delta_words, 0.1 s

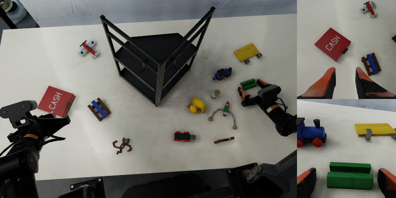R 437 862 343, -33 39 86, 93 0 36, 91. L -311 623 147, -15 77 61, 95 -5 30, 28. Camera 874, -1 95 31, 100 1 0

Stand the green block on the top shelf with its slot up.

R right 1 up 1 away 3 cw 1 tipleft 1 open 1 L right 0 close 1
